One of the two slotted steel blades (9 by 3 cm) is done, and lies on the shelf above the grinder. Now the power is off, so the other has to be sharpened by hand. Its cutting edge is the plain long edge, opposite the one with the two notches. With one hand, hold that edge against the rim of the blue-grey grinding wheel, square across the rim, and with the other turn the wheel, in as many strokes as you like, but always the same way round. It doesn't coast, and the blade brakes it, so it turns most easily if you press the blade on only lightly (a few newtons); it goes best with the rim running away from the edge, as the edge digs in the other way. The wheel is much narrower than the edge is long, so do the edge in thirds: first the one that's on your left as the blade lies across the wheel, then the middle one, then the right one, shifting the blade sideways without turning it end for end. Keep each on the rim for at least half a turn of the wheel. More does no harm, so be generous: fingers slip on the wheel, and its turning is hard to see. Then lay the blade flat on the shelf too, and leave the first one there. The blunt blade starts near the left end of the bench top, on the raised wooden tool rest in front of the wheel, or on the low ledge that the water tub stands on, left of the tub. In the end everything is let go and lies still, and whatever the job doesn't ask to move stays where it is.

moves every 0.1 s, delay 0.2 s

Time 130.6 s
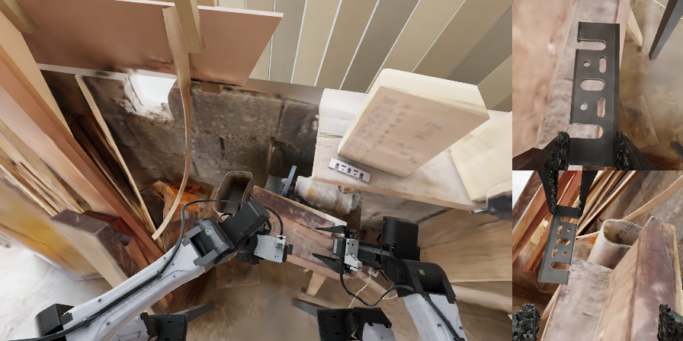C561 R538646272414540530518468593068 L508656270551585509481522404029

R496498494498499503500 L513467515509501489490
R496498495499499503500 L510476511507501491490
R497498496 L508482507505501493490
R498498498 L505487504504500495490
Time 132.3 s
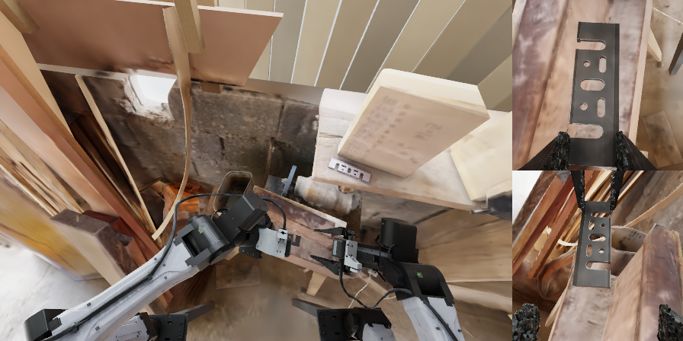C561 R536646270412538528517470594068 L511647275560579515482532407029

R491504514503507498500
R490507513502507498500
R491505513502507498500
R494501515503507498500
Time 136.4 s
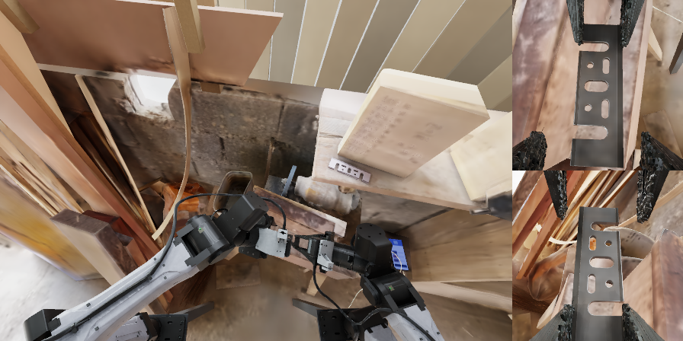C561 R525651273414539534521467592029 L511646275560579516483532407061

R502498507500503501490 L497473504481493483500
R502496513500506502490 L503480504478493482500
R503492522500509504490 L506484507476494481500
R503488529500513506490 L509484512477494479500
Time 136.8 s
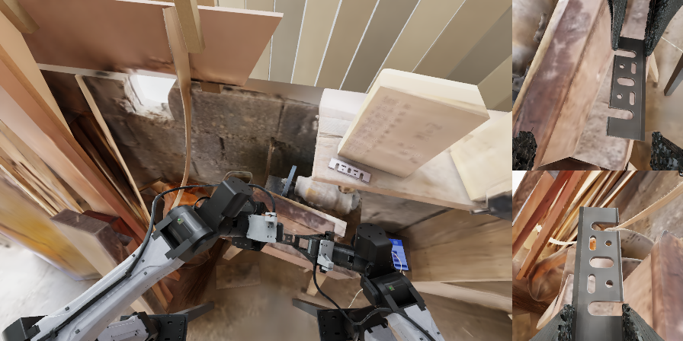C561 R525651273414539534521467592029 L507637279568572514494524403067

R503487535500516507490 L511483518478495478500
R504485537501518508490 L511486522478495478500
R504484536501518508490 L509490527477496478500
R503485535501518508490 L507492530477496478500
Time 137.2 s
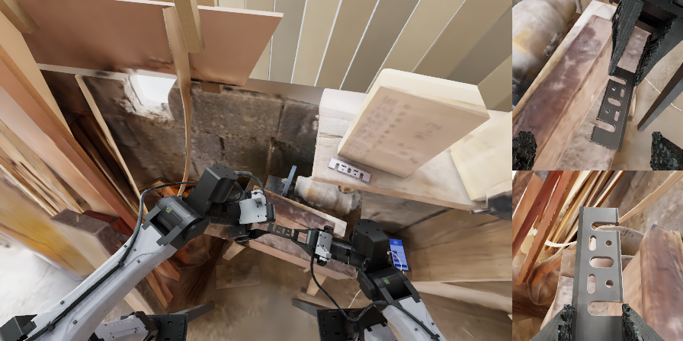C561 R525651278415537538529472592029 L507632283579561507506504400067

R502486534501518509490 L503494532477497478500
R501485532501518509490 L501496531477498479500
R502486526502515508490 L501501522482500484500
R502486523503514508490 L500506518483502487500
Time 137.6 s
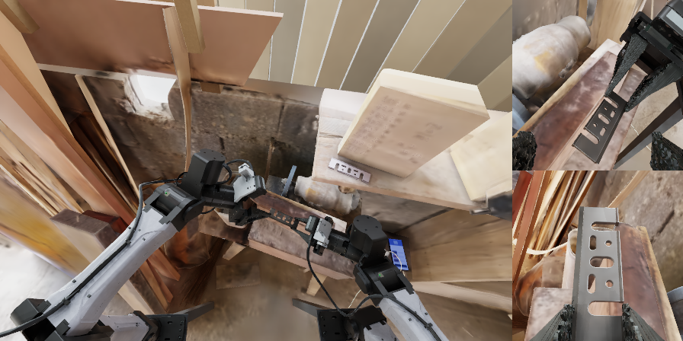C561 R525649286419534548542476588029 L506627293589545505513483402067

R502486521503512507490 L499509515484502489500
R502487520503511507490 L497513516485502490500
R502489518503511506490 L496515516486502492500
R502488516503510506490 L497516512488502493500
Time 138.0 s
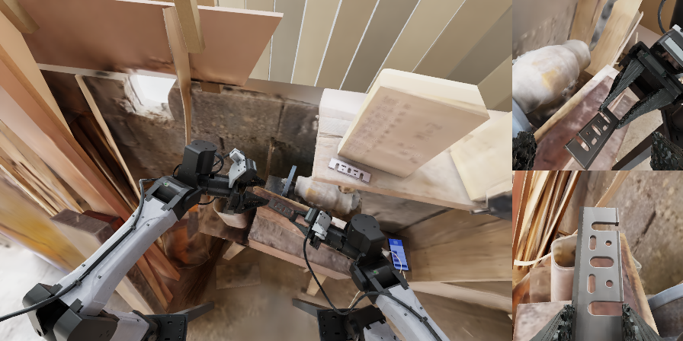C561 R525647291422531555551480584029 L505624299594533502513469406067

R502487515504509505490 L498517510489502494500
R503488515504508505490 L498517508490502495500
R503488515504508505490 L497519509490502495500
R502486514504508505490 L496520510489502496500
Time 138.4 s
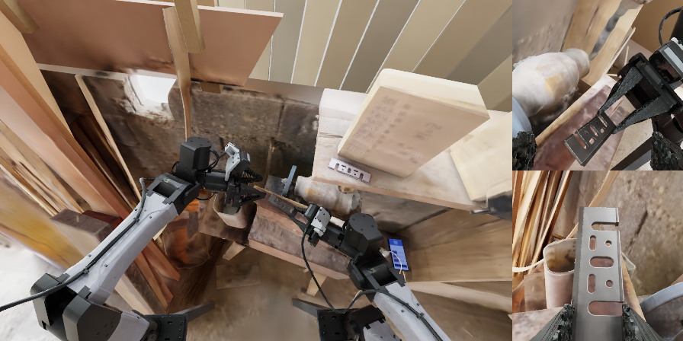C561 R525647293424530558555482582029 L504624302596527500511462408067

R502486513505507505490 L496521509490502497500
R502486511505507505490 L498520507492502498500
R502486511505506504490 L499519504494503499500
R502487509505506504490 L500518503495503499500
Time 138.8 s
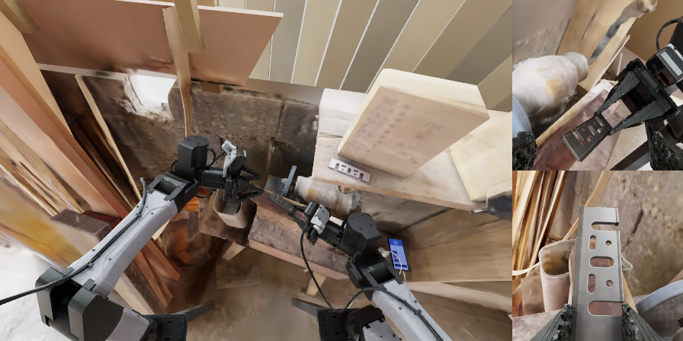C561 R525647295425529559557483580029 L502624305597523499510457410067

R502488509505505503490 L500519503495502499500
R502488509505505503490 L500519504495502500500
R502490507504504503490 L500519504495502500500
R502492505504503502490 L499518503495501500500
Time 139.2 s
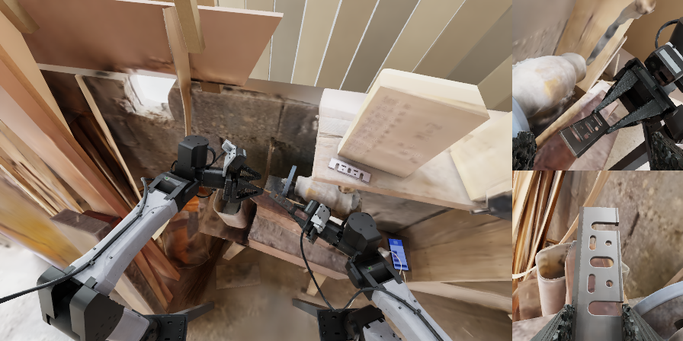C561 R525646296426527561559483579029 L503624305597522498509456411067

R501495503503502501490 L499512501497501500500
L500504499
L501498500
R500503499 L501498500
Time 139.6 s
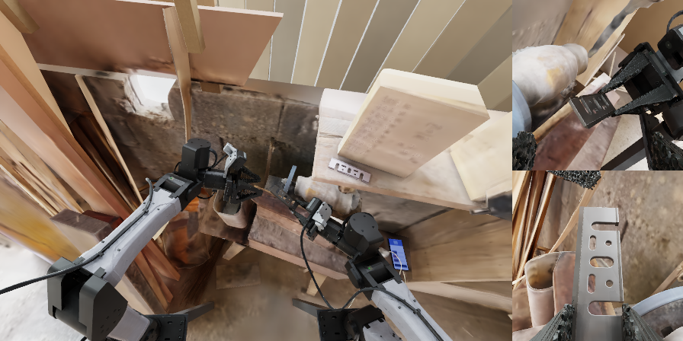C561 R525643297427523565562482576029 L502630305597523496508451413067

R500504498
R500504498
R500504498
R500504498
R500504498
R500504499
R501503499
R501502499
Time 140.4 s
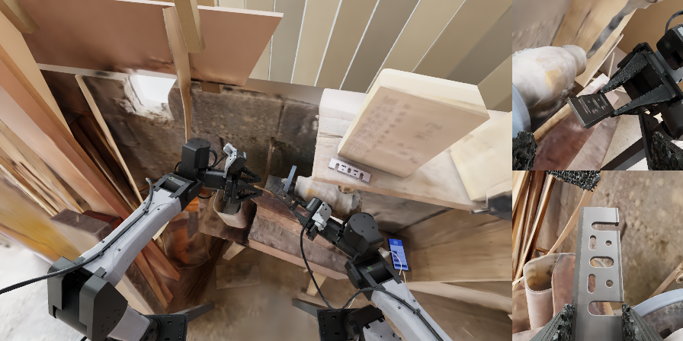C561 R525643297427523565562481576029 L502629305597522496507452413067

hold
hold
hold
hold
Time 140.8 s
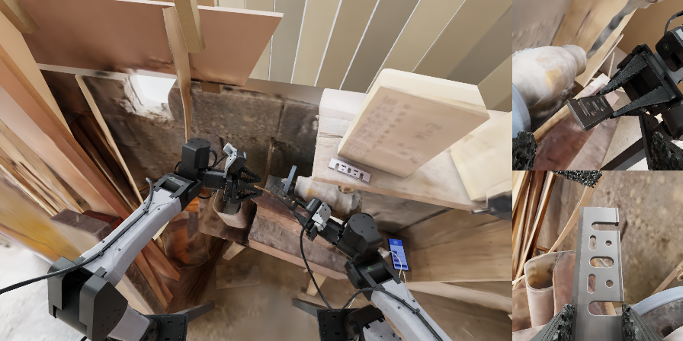C561 R525643297427523565562481576029 L502629305597522496507452413067

L500500501495499501500
L501501501491497501500
L502502502484496502500
L502504502479495502500
L504505503477494502500
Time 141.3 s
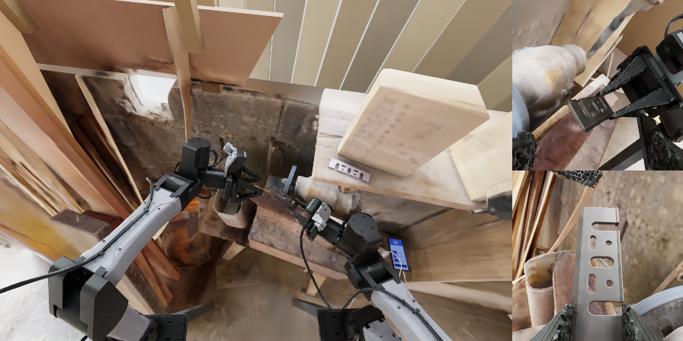C561 R525643297427523565562482576029 L502629306597522496508448415067

L505506503475493503500
L507505503475493503500
L508506504476492503500
L513507504476492503500
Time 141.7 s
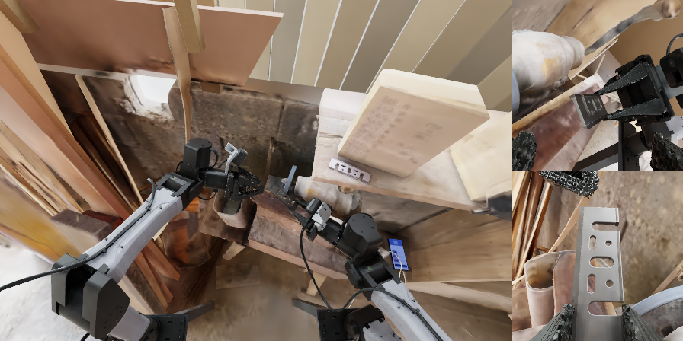C561 R525643297427523565562482576029 L503631306597523495513431429067

L516506504476492503500
L520507504480493503500
L520505504485494502500
L519503504490495501500
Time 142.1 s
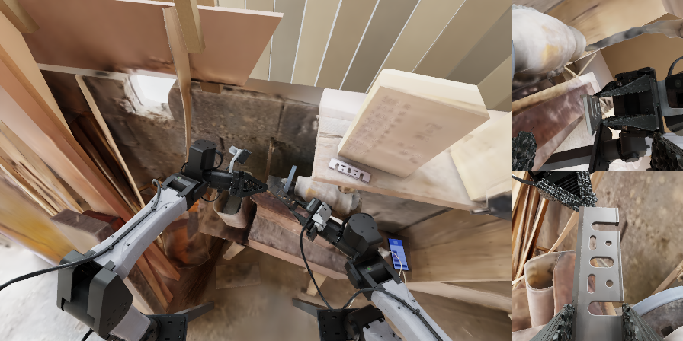C561 R525643297427523565562481576029 L506634307597524495519415450067

L516500504494496501500
L514499505496496501500
L512498505497496500500
L510499504498496500500
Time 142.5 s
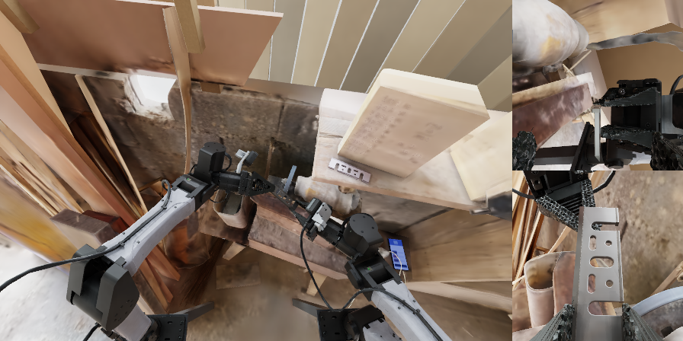C561 R525643297427523565562481576029 L511636307597526494522410462067

L510499504500497500500
L511501503
L511501503
L508499503
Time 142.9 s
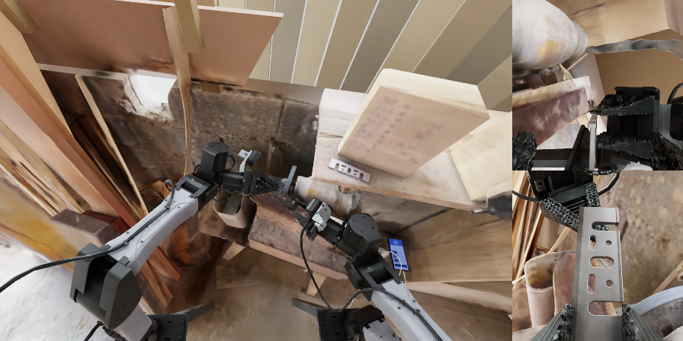C561 R525643297427523565562482576029 L513636307597525495522408466067

L506497504503498500500
L504496504503498500500
L504496504503498500500
L504497503503498500500
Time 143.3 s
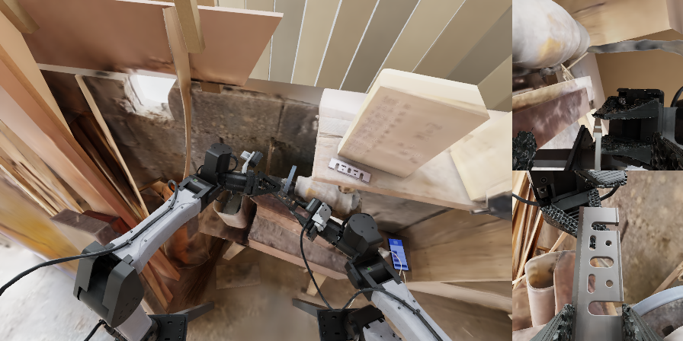C561 R525643297427523565562482576029 L514637307596526495523408467067

L503498502
L503499501
L501499501
hold
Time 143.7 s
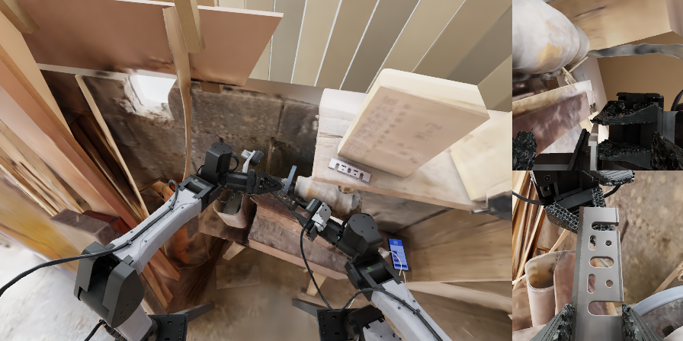C561 R525643297427523565562482576029 L515636308597526497523409466067

hold
L500499500500500500460
L500499500500500500460
L500499500500500500460
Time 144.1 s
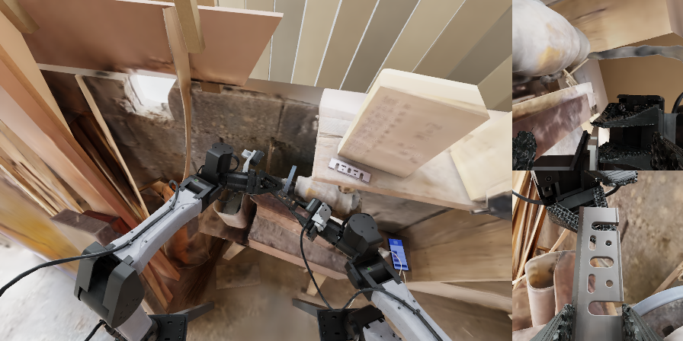C561 R525643297427523565562482576029 L515636308597526497523409465058

L500499500500500500471
L500500499500500500481
hold
hold
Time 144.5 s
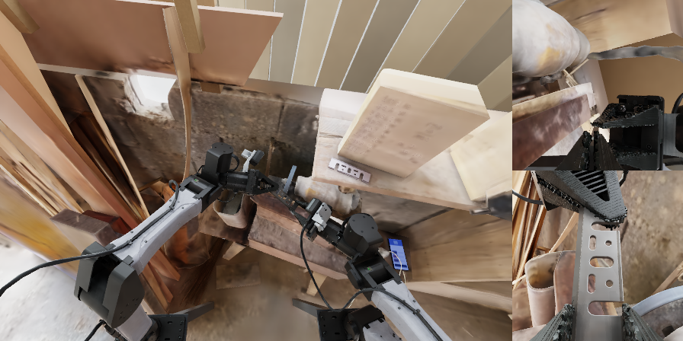C561 R525643297427523565562482576029 L515636308597526497523409465005

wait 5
R500500500500500500518
R500500500500500500518
R500500500500500500516
hold
hold
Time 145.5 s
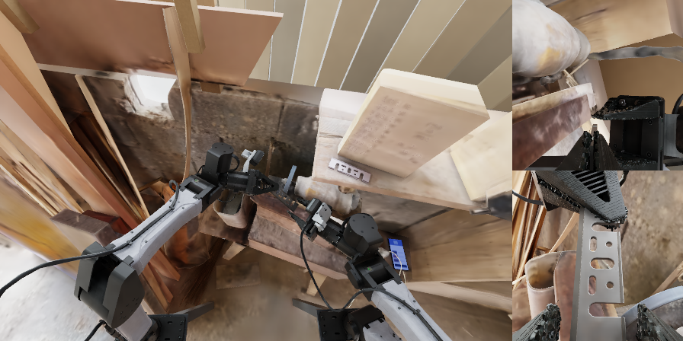C561 R525643297427523565562482576045 L515636308596526498524409465004

hold
R504494489497499500522
R508488478495497500522
R493485477491497499512 L501500504499500499496
R476486483487497498500 L502501508498499499496
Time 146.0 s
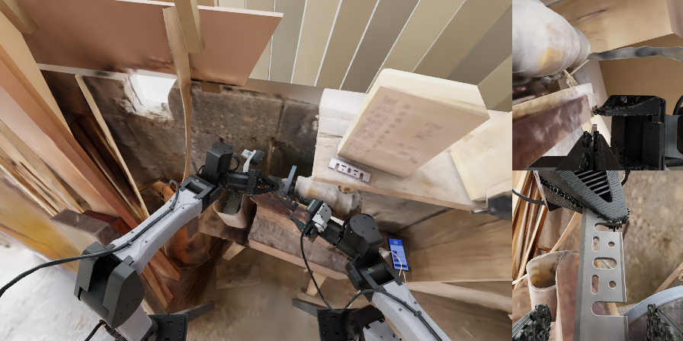C561 R525642295427524564561482577061 L515636308596526498524409465004

R462489490483498496500 L503501513498498498496
R474498497484501497500 L503502512498498499496
R478504509483510496500 L504501518498496498496
R476507517483515495500 L506497524498495497496
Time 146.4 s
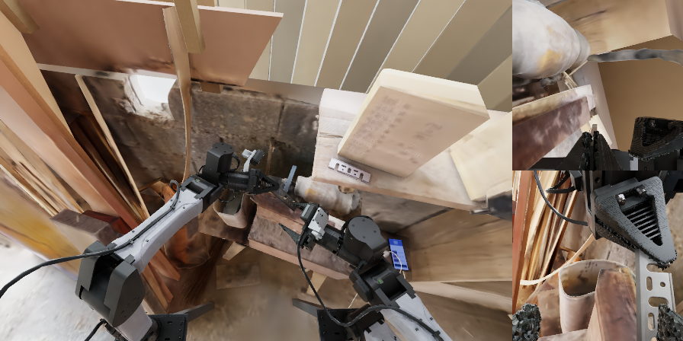C561 R517635288421528555554486583067 L516637309597526498523409467004

R470502519484516495500 L506495528498494496496
R476499526486521495500 L506494533498493495496
R485499533487528495500 L506495536497492494496
R491502537488532496482 L506494541496491493496
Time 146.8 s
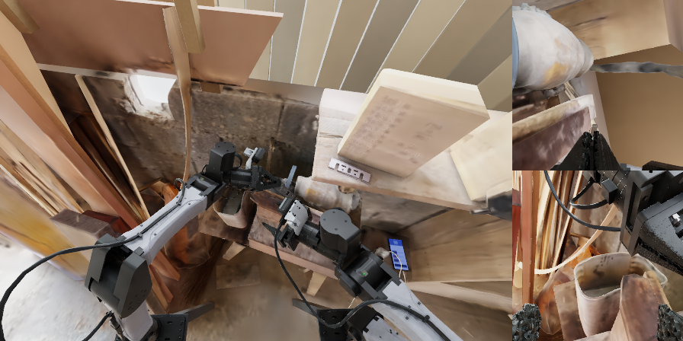C561 R506636289426539555558495582067 L518638313597524500523407471004

R497505538490533496482 L504493544495490493496
R505508537491534497490 L501492545495489492496
R508507537492535498500 L499491545495489492496
R511507534494535498500 L499492542494490492496
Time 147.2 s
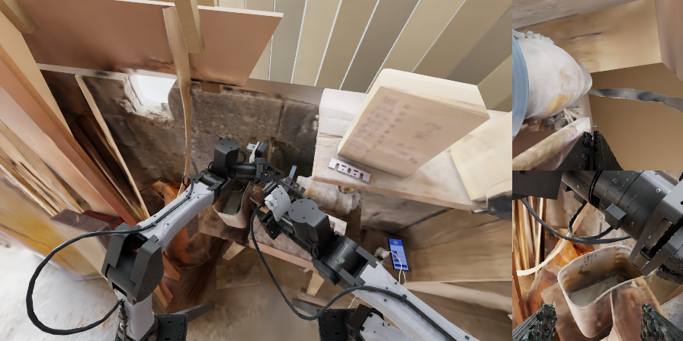C561 R500636298442548566575499567050 L521639322598519505520405477004

R513507531495534498500 L500494540494490491496
R518509528495534498500 L503497536493491491496
R520510526495534498500 L505500534492492491496
R523511523496534498500 L508502532492493491496
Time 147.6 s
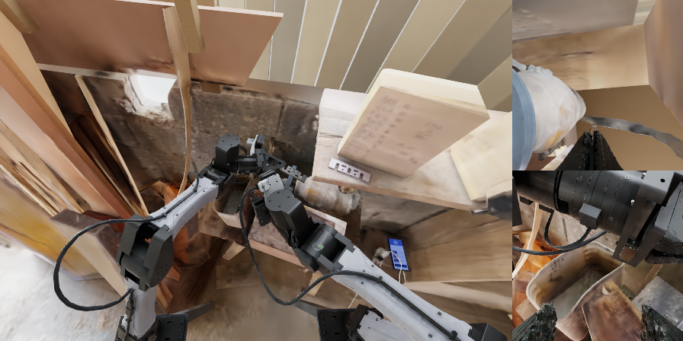C561 R502637307463553576590501543050 L522639331599513511515402486004

R524513519496534498500 L511505529492493491496
R528515516496534497500 L514508527493494491496
R530515514497534497500 L517510527493495492496
R533516512498534496500 L519512526495496493496
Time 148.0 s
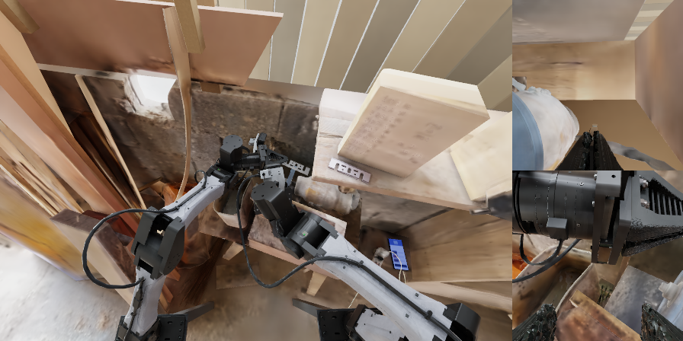C561 R506640313485557581599502516050 L525643339599508514508400496004

R537516511499534495500 L520513523495497494496
R539517512499532494500 L517513520497497495496
R538516512500528494500 L513512518498497496496
R537514512501525494500 L509510517499497497496
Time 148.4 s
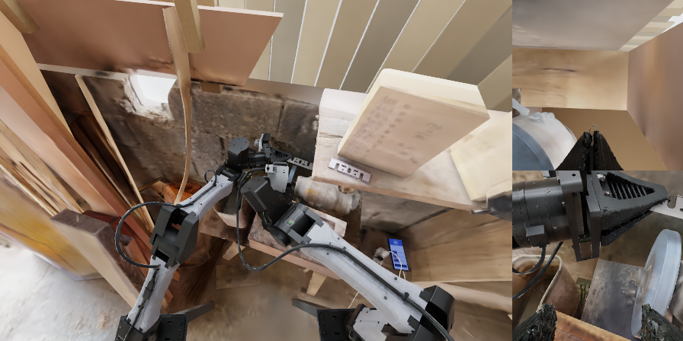C561 R512643316507560580599502490050 L531649345599503516503400503004

R532511510501520494500 L506506514500497498496
R525509509501515494500 L504504512500497498496
R520508509501512494500 L504504510
R517508510501510494500 L503505509
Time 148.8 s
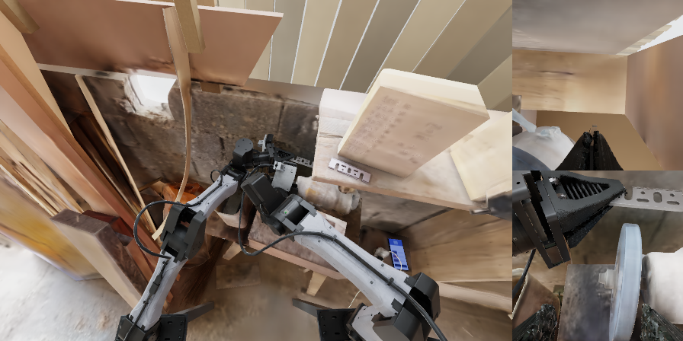C561 R520647319522560577596501472050 L534653349599502516501400504004

R516509510501508494500 L503506509
R515508510501508494500 L503507508
R515508510501507494500 L503506509
R514510511501507494500 L503506508
